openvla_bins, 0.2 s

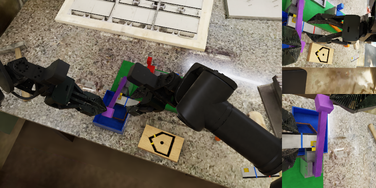R -35 31 756, -56 17 81, 32 -86 40, 36. L -117 48 667, 74 39 56, -15 89 -42, 0. Camera 796, 0 -43 -90

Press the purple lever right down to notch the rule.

128 128 128 128 128 128 0 127 133 133 128 128 128 0
